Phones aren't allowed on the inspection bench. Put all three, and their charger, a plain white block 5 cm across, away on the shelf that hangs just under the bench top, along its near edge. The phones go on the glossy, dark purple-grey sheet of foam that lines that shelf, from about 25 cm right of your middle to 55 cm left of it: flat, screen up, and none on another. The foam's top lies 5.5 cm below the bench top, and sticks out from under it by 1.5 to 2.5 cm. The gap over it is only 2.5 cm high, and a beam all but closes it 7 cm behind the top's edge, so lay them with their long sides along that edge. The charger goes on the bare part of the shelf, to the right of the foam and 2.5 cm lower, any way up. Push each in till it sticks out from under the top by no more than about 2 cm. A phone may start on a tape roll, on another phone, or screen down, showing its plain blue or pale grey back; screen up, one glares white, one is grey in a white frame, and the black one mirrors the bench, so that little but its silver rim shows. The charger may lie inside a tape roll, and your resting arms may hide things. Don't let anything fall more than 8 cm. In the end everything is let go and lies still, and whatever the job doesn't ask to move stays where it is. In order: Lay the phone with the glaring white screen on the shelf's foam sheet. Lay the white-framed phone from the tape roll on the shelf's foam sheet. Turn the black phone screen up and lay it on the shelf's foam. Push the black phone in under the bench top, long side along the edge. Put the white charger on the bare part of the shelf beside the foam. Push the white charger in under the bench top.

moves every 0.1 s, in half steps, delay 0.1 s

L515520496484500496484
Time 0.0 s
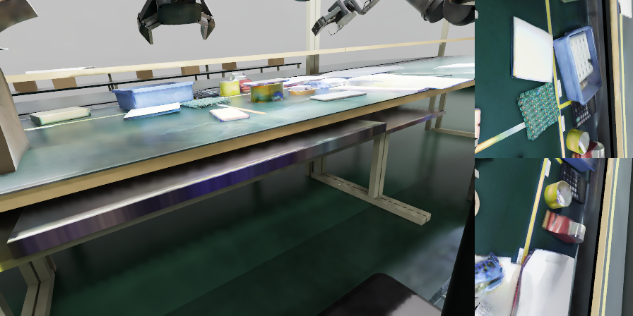C522 R572488498443559557570500571107e622483396 L468491408475561575594499533107e506482301

L530540492470502491483
L538536502469504488487
L525550489459500488500e364484538
L532554483451500487500e355476544
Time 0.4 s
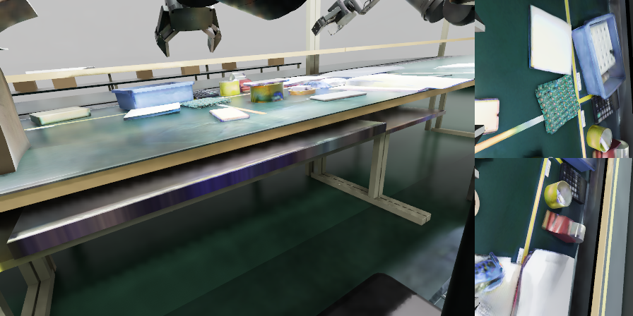C522 R572488498443559557570500571107e622483396 L475498408479573565595499531090e497482307

L535560478443500484500e342462544
L537568470435500481500e334448546
L535578461430500481500e319424547
L533584457429500486500e327408556
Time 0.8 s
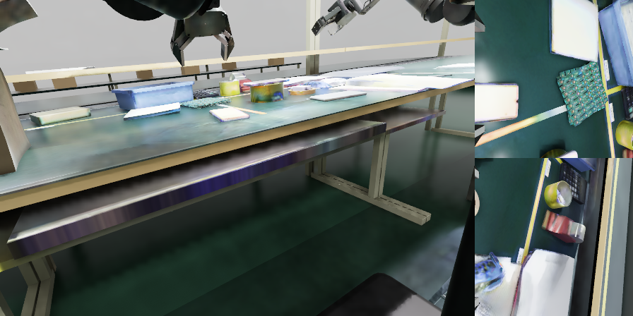C522 R572488498443559557570500571107e622483396 L482504408487585550595496530090e480478312

L526578464440502491500e370416564
L528558481459504492500
L531544491470504493500
L526534494476504495500e471474551
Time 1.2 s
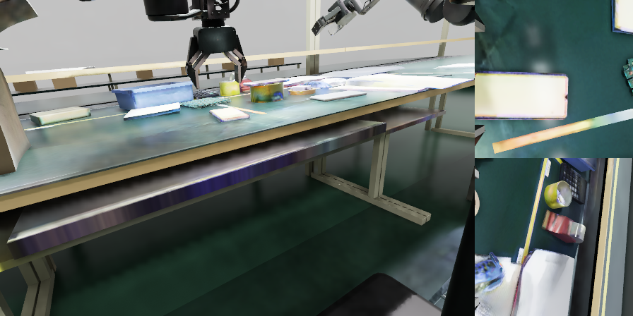C522 R572488498443559557570500571107e622483396 L489518402496599515595499530090e457465323

L519526494484502498500e480480538
L515520496490502500500
L518516496494502498500
L517514497496500499500
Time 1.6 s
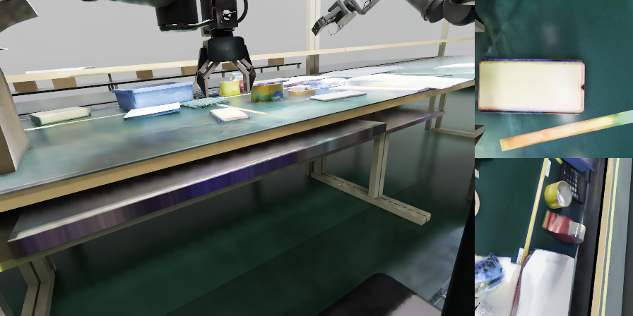C522 R572488498443559557570500571107e622483396 L493523401498600505596500529090e454462330

L512512497496500499500e484480516
L510510497e479474519
L504508498497502500500
L510508497496500499500
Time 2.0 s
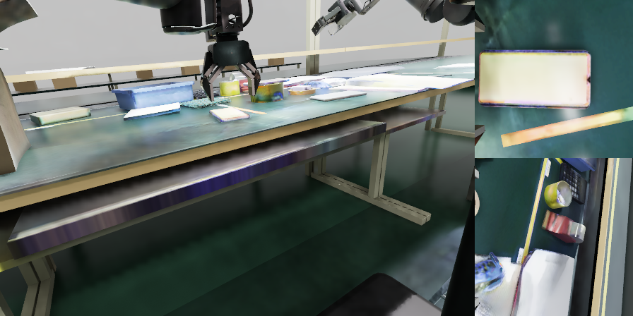C522 R572488498443559557570500571107e622483396 L496525401499600502596500529090e452460333

L511508498496500499500
L508506499e483478517
L503504500e481474513
L494500498
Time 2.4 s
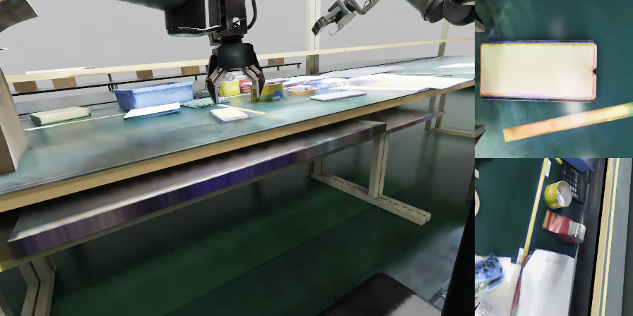C522 R572488498443559557570500571107e622483396 L498526401500600500596500529090e452459335

hold
hold
hold
L494520501
L489540502498502499500
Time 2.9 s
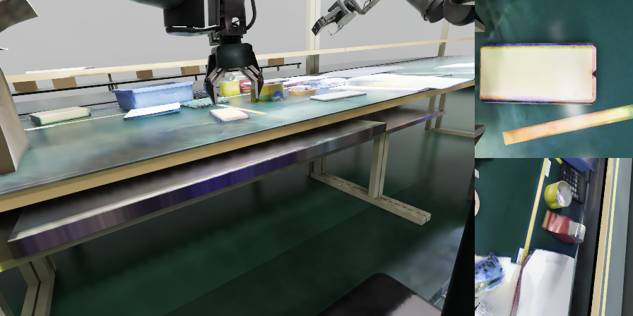C522 R572488498443559557570500571107e622483396 L497527401499600500596500529090e451457335

L490540497
L495532497e496494509
L500524497e493490510
L496520499
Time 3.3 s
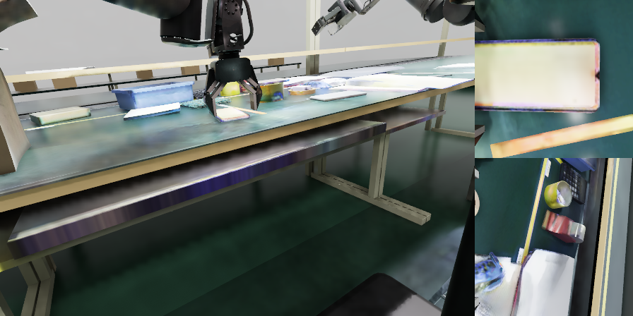C522 R572488498443559557570500571107e622483396 L496534401501600500596500528090e451457336

L497510500500500500460
L500504500500500500460
L500502500500500500460
L500500500500500500460
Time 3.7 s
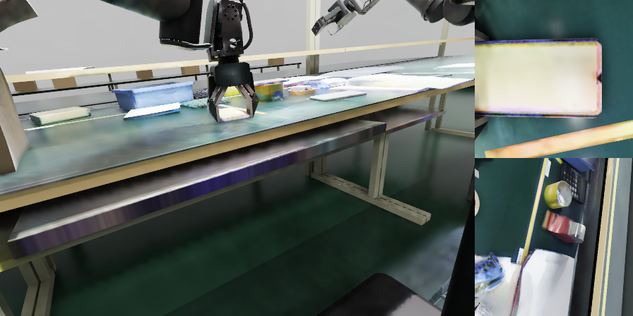C522 R572488498443559557570500571107e622483396 L496535401500600500596500528074e451457337

L500500500500500500460
L500500500500500500460
L500470500
L500440500
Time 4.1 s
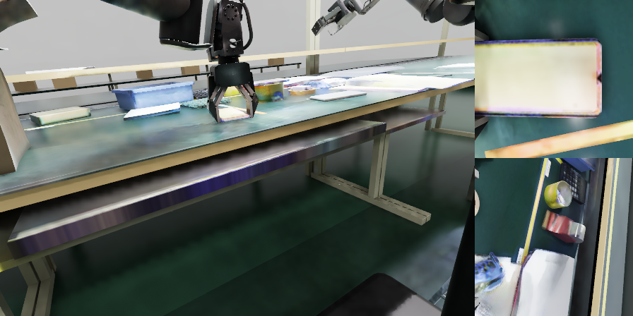C522 R572488498443559557570500571107e622483396 L496534399500600498596500528074e450456337

L497454508
L496484509
hold
hold
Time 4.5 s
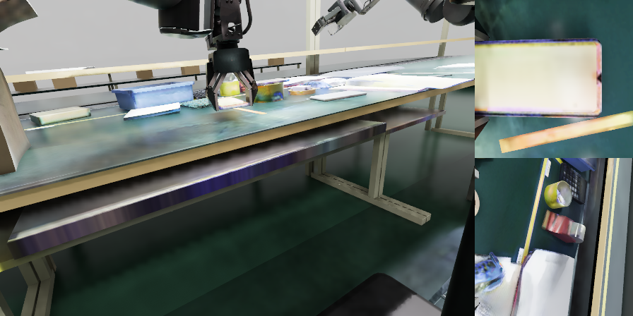C522 R572488498443559557570500571107e622483396 L496528400500600499596500528074e449454336

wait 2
L489490475502508501490
L480482446500518500490
L479484443500518500490
L480492446500524500490
L480496439500534500490e478462469
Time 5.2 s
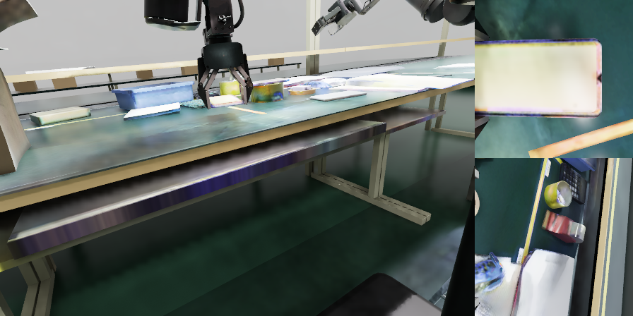C522 R572488498443559557570500571107e622483396 L492526390500600500599500514074e445449329

L477498436500536500490e481462469
L477498439499536502490
L479498440499534502490
L480498439500536500490
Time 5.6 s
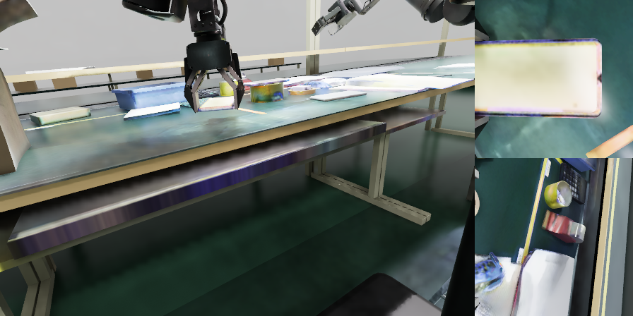C522 R572488498443559557570500571107e622483396 L487525378500600500599500487074e442442322

L478498438500536500490
L480498439500534500490
L482498440500534500490
L482498440499536502490
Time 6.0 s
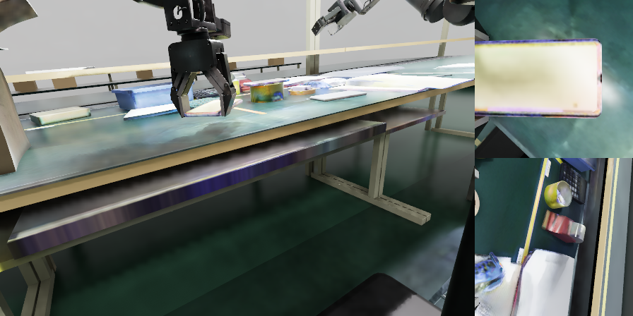C522 R572488498443559557570500571107e622483396 L483525367500600501594500465074e441437315

L482498440499536502490
L484498437498536499490
L486498431497536498490
L486500431498534499490
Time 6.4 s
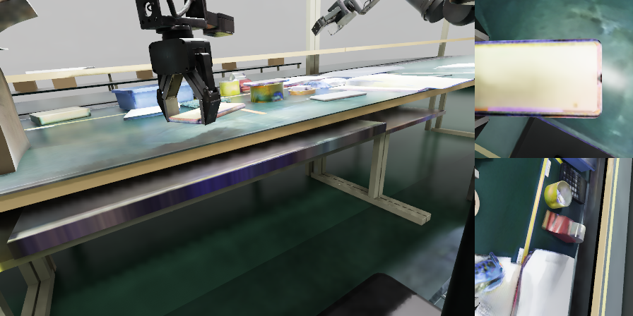C522 R572488498443559557570500571107e622483396 L477525356499600501581501441074e441428305

L490500429498534499490
L492502423494536498490
L492508425494532498490
L493512431495524497490
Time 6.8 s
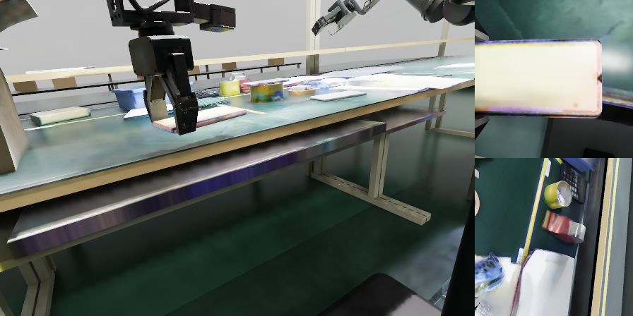C522 R572488498443559557570500571107e622483396 L473525343499600502561502420074e444415293

L492512440497518498490
L494508461496510499490
L498512469496506499490
L496516478
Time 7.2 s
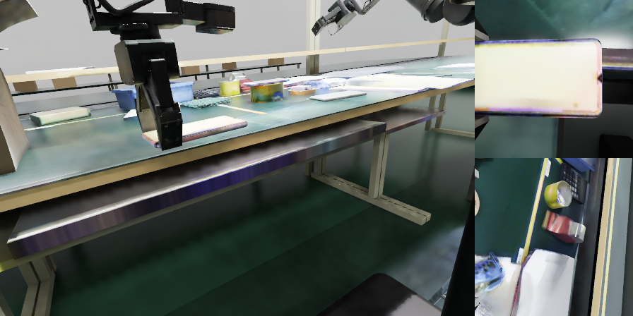C522 R572488498443559557570500571107e622483396 L471527336500600501553501415074e446408290

L496516475497504500490
L497512480
L500510483
L498508486500502500490
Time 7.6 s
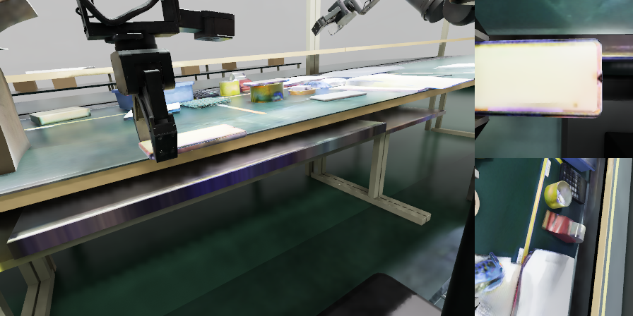C522 R572488498443559557570500571107e622483396 L470530333499600500551501414074e446408290

L498508486
L499508484498502499490
L498508486
L498504489
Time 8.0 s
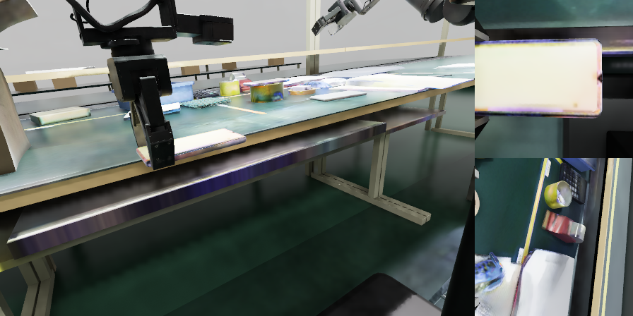C522 R572488498443559557570500571107e622483396 L469531331500600501550501413074e446407289

L500502493
L503502495
L502502497
L502500497
L502500497
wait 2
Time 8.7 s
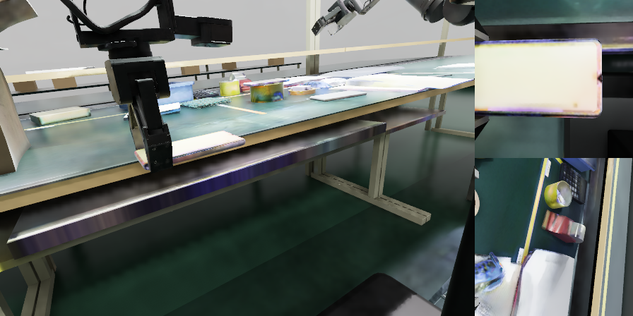C522 R572488498443559557570500571107e622483396 L469531330500600500550500413074e446408290

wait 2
L502526501
L503552502
L504564501
L504566501
